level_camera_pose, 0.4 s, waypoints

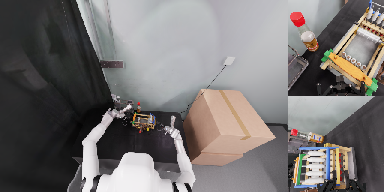R 185 1108 643, -49 50 72, 64 76 -10, 17. L -115 1094 712, 63 69 36, 50 -1 -86, 0. Camera 1213, 2 73 69, 100 -3 0
R546777411451550572564576490017 L471774428563569536550499414000

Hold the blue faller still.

R546777411451550572564576491017
